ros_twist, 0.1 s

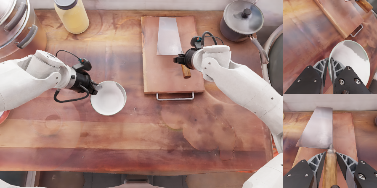R 531 -199 100, 51 18 -84, 15 -98 -12, 28. L 398 152 107, 10 -48 -87, -63 -71 32, 5. Camera 140 -8 866, 29 -1 -96, 0 -100 1

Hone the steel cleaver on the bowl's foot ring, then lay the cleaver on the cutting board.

right_twist: {linear: {x: 0.017, y: -0.006, z: -0.137}, angular: {x: -0.14, y: 0.05, z: -0.02}}
right_gripper: {position: 0.000}
left_twist: {linear: {x: -0.007, y: -0.007, z: -0.088}, angular: {x: 0.00, y: 0.00, z: 0.00}}
left_gripper: {position: 0.000}
